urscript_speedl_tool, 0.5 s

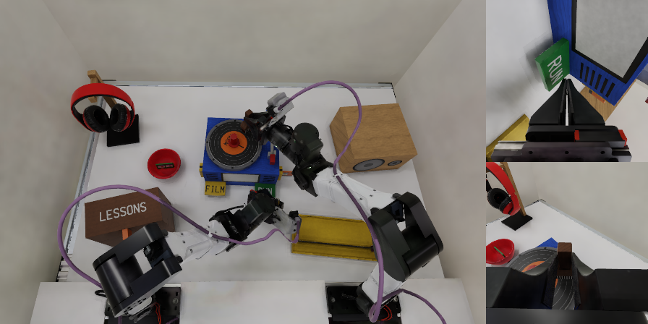R 33 666 434, -69 -1 73, 73 0 69, 18. L 88 825 265, 57 57 59, 5 -74 67, 0. Camera 887, 2 91 41, 100 -2 0

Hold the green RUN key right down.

speedl(in_tool([-0.027, 0.000, 0.000, 0.00, 0.00, 0.00]), a=5) # right
rq_move(255) # right
speedl(in_tool([0.004, -0.008, 0.008, 0.00, 0.00, 0.00]), a=5) # left
rq_move(255) # left
